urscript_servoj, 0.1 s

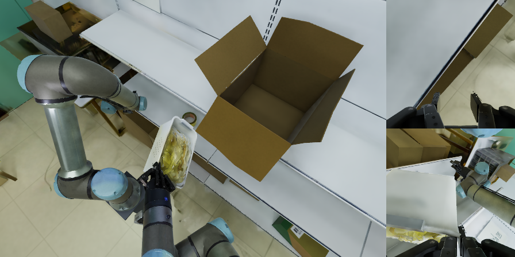R joints 158 -100 141 -197 -108 55, 143 171 532, 61 69 -39, -32 67 67, 5. L joints 124 -54 119 -163 -92 -94, 385 717 123, 12 5 -99, -78 -62 -13, 47. Camera 51 -58 1172, 39 30 -87, 61 -79 0
servoj([2.7493, -1.7455, 2.4549, -3.4344, -1.8821, 0.9597]) # right
rq_move(240) # right
servoj([2.1616, -0.9475, 2.0732, -2.8415, -1.6029, -1.6372]) # left
rq_move(119) # left

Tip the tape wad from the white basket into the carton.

servoj([2.6061, -1.7725, 2.3220, -3.3817, -1.6519, 0.9153]) # right
rq_move(255) # right
rq_move(121) # left
